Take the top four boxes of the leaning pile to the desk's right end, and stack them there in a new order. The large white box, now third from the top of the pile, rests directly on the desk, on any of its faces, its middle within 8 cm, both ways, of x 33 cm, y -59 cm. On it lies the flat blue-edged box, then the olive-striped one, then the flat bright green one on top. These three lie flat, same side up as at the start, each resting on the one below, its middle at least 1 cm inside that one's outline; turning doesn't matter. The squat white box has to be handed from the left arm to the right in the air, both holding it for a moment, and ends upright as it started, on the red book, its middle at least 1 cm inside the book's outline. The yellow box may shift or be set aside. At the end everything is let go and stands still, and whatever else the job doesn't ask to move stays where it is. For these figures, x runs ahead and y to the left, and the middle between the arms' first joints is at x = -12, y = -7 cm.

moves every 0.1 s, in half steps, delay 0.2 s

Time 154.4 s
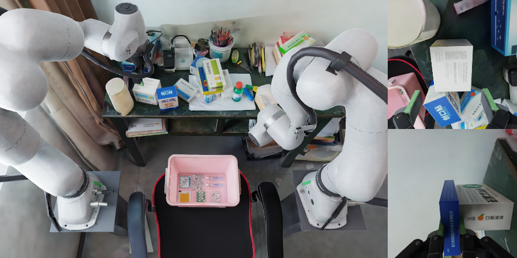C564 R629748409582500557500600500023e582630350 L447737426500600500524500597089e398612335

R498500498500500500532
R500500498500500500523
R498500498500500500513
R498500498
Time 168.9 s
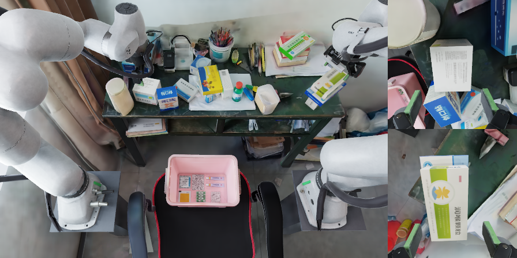C564 R642727427501600501436499577091e626609321 L447737426500600500524500597089e398612335

R453486632e500524613
R445492633e496532614
R438500626498502500500e492540610
R436506612e488544599
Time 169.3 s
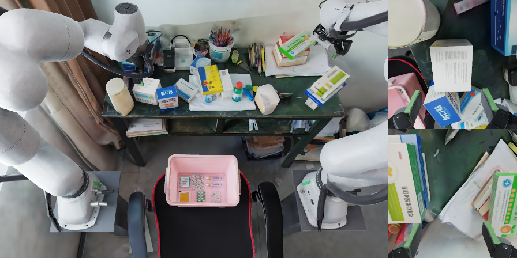C564 R632725454501600501436500577091e626614341 L447737426500600500524500597089e398612335

R445508591498502502500e488542581
R457506567e490534558
R471504539e493522535
R488500514e498508512
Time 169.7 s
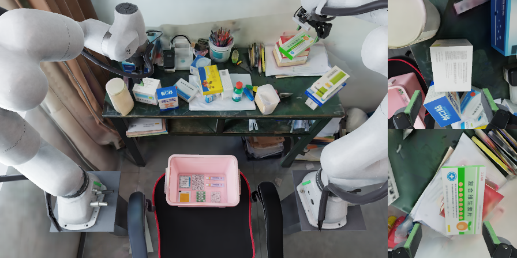C564 R621726472500600500437500578091e624620357 L447737426500600500524500597089e398612335

hold
hold
hold
hold
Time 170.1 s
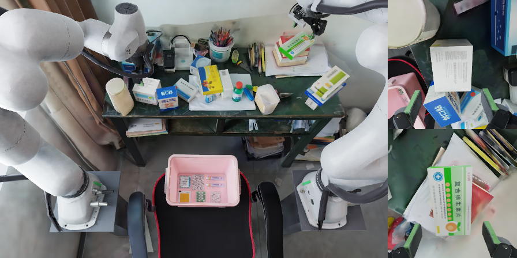C564 R618727475500600500437500578091e623623361 L447737426500600500524500597089e398612336

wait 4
R500528502 L498530502
R500552502 L494556503
R501566504 L495568507
R500540502 L499538506
R498522500 L500522502
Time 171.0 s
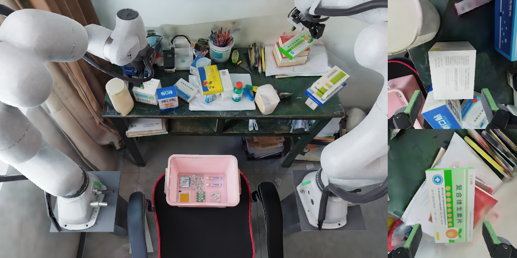C564 R618733475500600499437501578091e623624363 L446745426499600500524500597089e400613338

R498522500 L500524500
R500530500 L500532502
R501526504 L501526504
R500516502 L500516502
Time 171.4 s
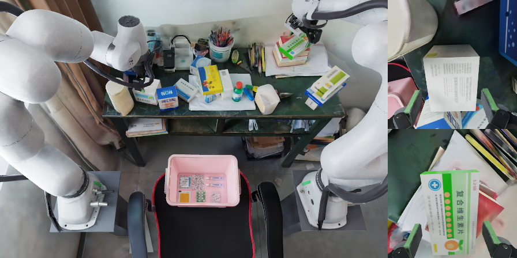C564 R618739475500600499437500578091e623626365 L446751426499600500524500597089e402615342

R500514502 L500512502
R500516502 L500516502
R500518502 L500516502
R500516502 L500516500
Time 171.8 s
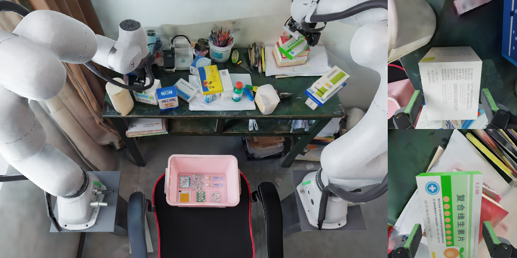C564 R618743475500600499437500578091e623627366 L446754426499600500524500597089e404616344

R500514502 L502514500
R500508502 L502508500
hold
hold
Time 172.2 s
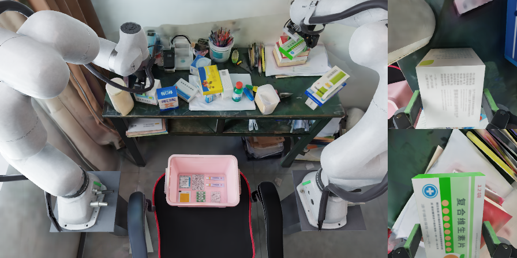C564 R618745475500600500437500578091e623628367 L446757426499600500524500597089e405617346

hold
hold
hold
R500502500500500500460 L500502500500500500460
R500502500500500500460 L500502500500500500460
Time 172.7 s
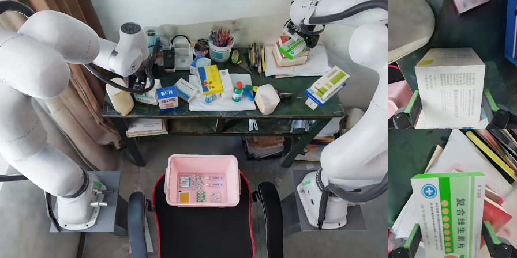C564 R618746475500600500437500578091e623628368 L446757426500600500524500597089e405617346

R500502500500500500460 L500502500500500500460
R500500500500500500460 L500502500500500500460
R500502500500500500460 L500502502500500500460
R500500500500500500460 L500502502500500500460
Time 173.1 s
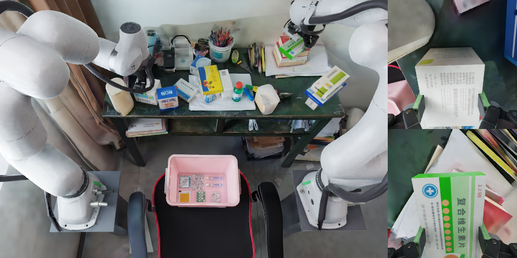C564 R618745475500600500437500578075e623628367 L446757426500600500524500597075e405617345

R500454500500500500460 L497458505500500500460
R500410498 L495414509
R515396465 L491378507
R529420433 L488380504
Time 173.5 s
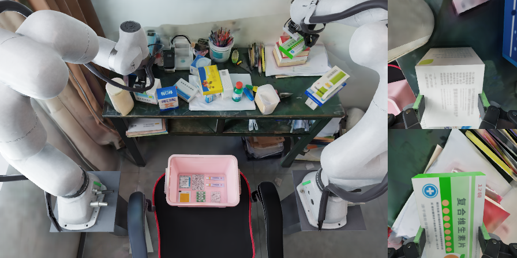C564 R618741476500600500437500578075e623626365 L446753427500600500524500597075e403616344

R535474424 L491412505
R533492433 L493428507
R527500435 L493430505
R516496459 L494454501
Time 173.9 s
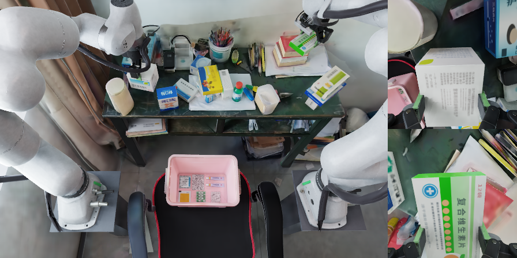C564 R624728464501600499437501578075e624618353 L445731429500600500524500597075e396611334

R516492459 L506454501
R523496450 L519450503
R534498430 L525428504500498500490
R520494457 L512452498
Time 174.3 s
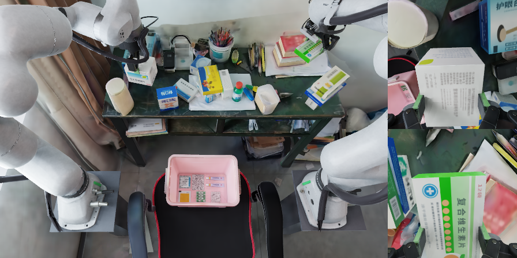C564 R628728455501600499437501578075e625614345 L446722430500600500525500597075e394611331

R514494460500498502490 L526478498500496502490
R521498450 L551486501500494502490
R534496428 L571474504
R518490457 L536480501
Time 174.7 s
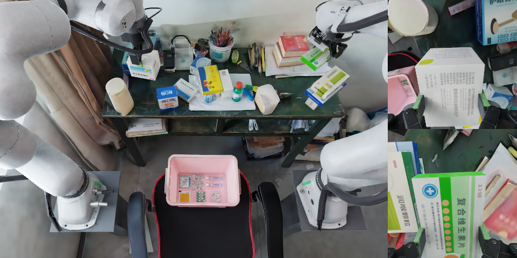C564 R634729443500600499437501578075e626611335 L454713430500600501522499598075e395611330

R515496461 L533490501498496500490
R523500452 L548494499500494500490
R534498430 L575492499500494500490
R520492457 L542494500
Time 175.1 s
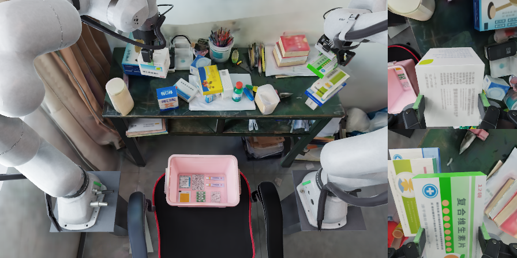C564 R638728434500600499437500578075e626610328 L462711430500600500520500598075e398612333

R510508472 L535492503
R513528476 L549490501500496502490
R521534463500498500490 L574492497500494502490
R513522478 L571496500500494502490
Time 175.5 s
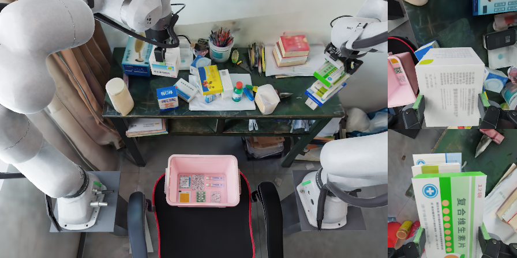C564 R642730425500600499437500578075e626609320 L473711430500600500518500598075e403613337

R503510493 L561492505
R498508502 L559488502500496502490
R500506500 L540490500
L527494502500496502490
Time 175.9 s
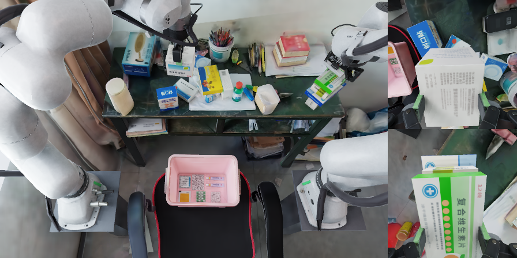C564 R644735421499600499436500577075e627609320 L490711430500600500514500599075e410617342

L524492500
L530492500
L526492500
L516492502500496502490
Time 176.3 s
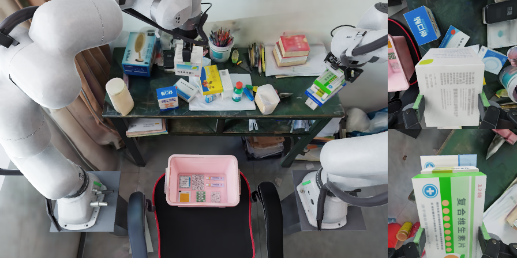C564 R644735421500600499436500577075e627609321 L496711430500600500513500599075e414619344

L512492500
L514492500
L512492502
L510492501
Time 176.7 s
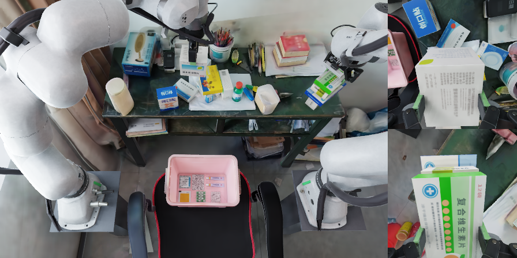C564 R644735421500600500436500577075e627609320 L500711430499600500512500599075e417621346

L510492499
L504494499
L500494502
L498494500
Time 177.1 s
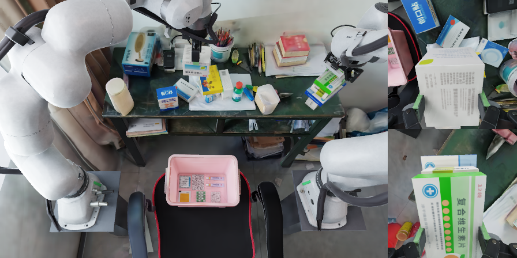C564 R644735421500600500436500577075e627609320 L502711430499600500512500599075e418622347

L498492500
L496492501
L496492501
L498494500
hold
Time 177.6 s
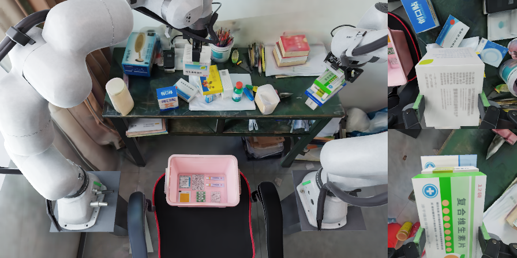C564 R644735421500600500436500577075e627609320 L502711430499600500511500599075e418622347

hold
hold
R500500500500500500516
R500498500500500500516
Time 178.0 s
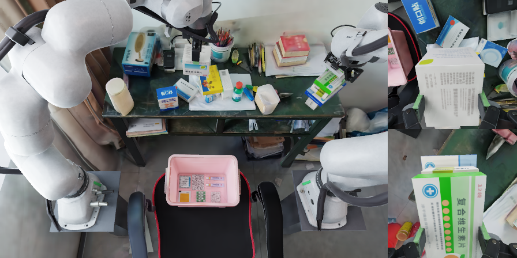C564 R644735421500600500436500577075e627609320 L502710430499600500511500599075e418622347

R500498500500500500516
R500498500500500500509
R500466500
R500432500
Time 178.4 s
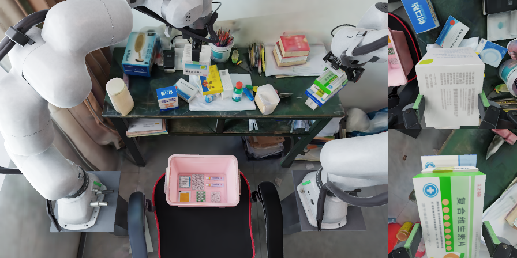C564 R644735421500600500436500577091e627609319 L502710430499600500511500599075e418622347

R500408498
R501416496
R502460500
R502490502
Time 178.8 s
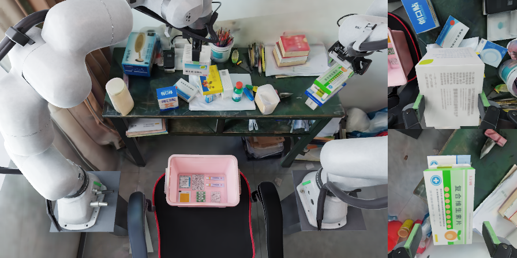C564 R644721421499600500436499577091e626609312 L502710430499600500511500599075e418622347

R502508500
R502504502
hold
hold
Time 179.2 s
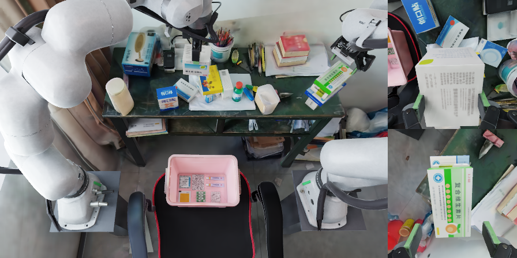C564 R644717421499600499436500577091e626609311 L502710430499600500511500599075e418622347

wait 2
R496502501e500500500
R482504505501500504500e500500502
R465506507499502510500e501500506
R447510510500506516500e501500510
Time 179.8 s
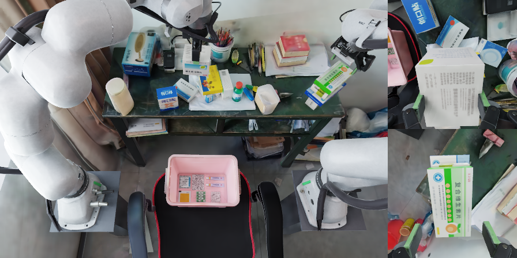C564 R644718421499600500436500577091e626609311 L502710430499600500511500599075e418622347

R431510512499506520500e500500514
R415508512500508524500e498500516
R403508514498508527500e499500520
R395506513496510531500e499500522
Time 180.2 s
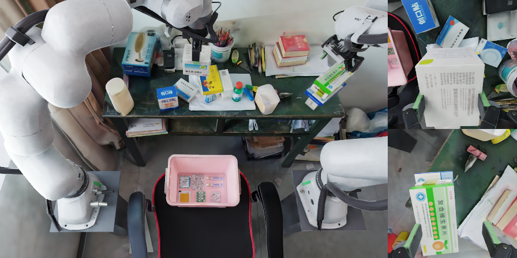C564 R632720423487599500440493580091e626609313 L502710430499600500511500599075e418622347

R385506513495512533500e498500527
R376502512493512535500e496500527
R372498513493512537500e496500527
R368492511493514537500e494502529
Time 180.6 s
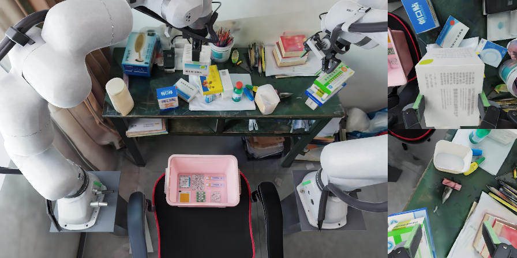C564 R609721425465594499450483585091e625609317 L502710430499600500511500599075e418622347

R370490509491516538500e494502527
R368486507489516538500e492502527
R372484509489516538500e490504530
R376482508487518538500e488504530
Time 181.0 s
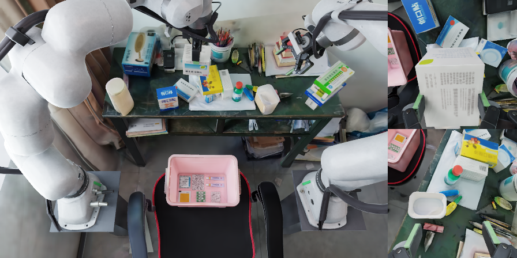C564 R578719427438579498468477592091e623609323 L502710430499600500511500599075e418622347

R382478505487518536500e488504526
R389478504487518534500e485504524
R396478505487518532500e485504524
R404480504486516530500e485506524
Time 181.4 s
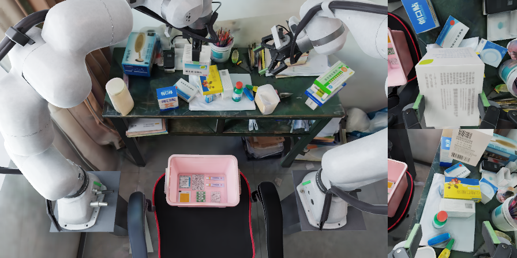C564 R555716427422562500484480597091e621610328 L502710430499600500511500599075e418622347

R414480504486516528500e485506522
R424480505488516526500e486504518
R434482504489514522500e488504514
R442484502491512520500e488504514
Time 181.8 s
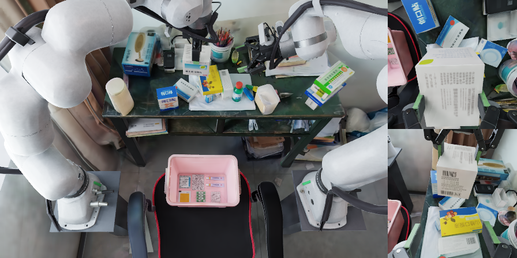C564 R534712427410543505501491600091e618611333 L502710430499600500511500599075e418622347

R452488505490510516500e490504514
R466492505492510513500e492504511
R474492504495506509500e493502507
R484494502499504506500e496502503
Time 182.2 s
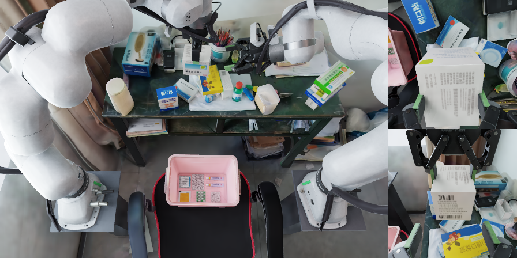C564 R524710427406533510510499600091e616612335 L502710430499600500511500599075e418622347

R492496503e498500502
R499498504
hold
hold
